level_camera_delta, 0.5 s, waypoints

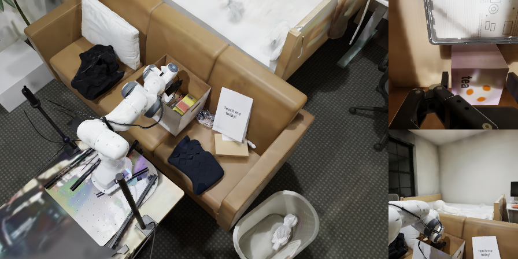R -266 1923 1322, -38 91 15, -62 -13 -77, 76. Camera 1993, 0 89 46, 100 0 0

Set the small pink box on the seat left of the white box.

R500502502500499498439
